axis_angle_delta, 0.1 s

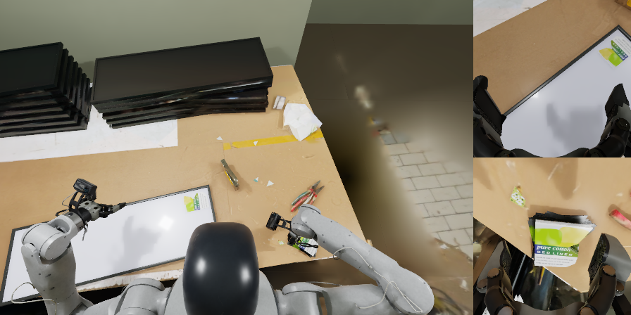R 256 -284 67, -1 -1 -100, 91 -42 0, 98. L 349 448 258, 75 -32 -58, -38 -92 2, 121. Camera 80 -44 1129, 46 1 -89, 2 -100 0

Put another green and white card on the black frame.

right position: -1.2 -3.1 0.1; rotation: 0.15 -0.08 -0.99 3.1; gripper: 9.8
